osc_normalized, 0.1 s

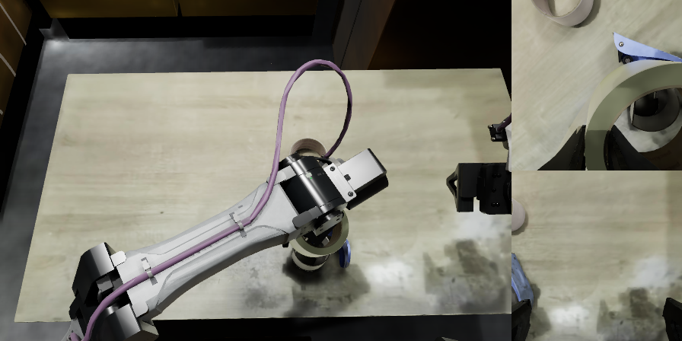R 273 -351 263, 47 2 -88, 1 -100 -2, 89. L 266 -83 168, 31 -4 -95, -65 -74 -18, 14. Camera 57 -1 818, 40 -1 -92, -2 -100 0

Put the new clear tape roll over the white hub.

[0.000, 0.000, 0.000, 0.000, 0.000, 0.000, -1.00, -0.038, -0.027, -0.021, 0.010, -0.008, 0.001, 1.00]
